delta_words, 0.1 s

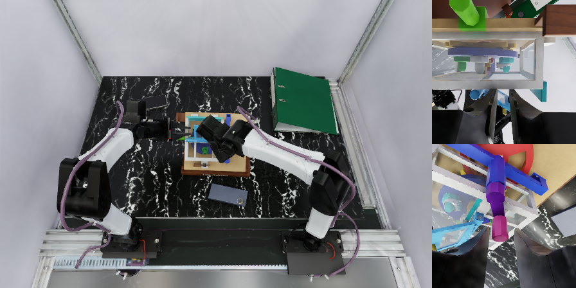R 0 797 455, 1 84 54, 51 46 -73, 32. L -113 787 523, 73 58 37, 3 -57 82, 16. Camera 968, -1 86 51, 100 1 0

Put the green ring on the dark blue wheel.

R right 6 up 5 away 5 tipaway 2 cw 1 tipright 1 open 1 L open 1
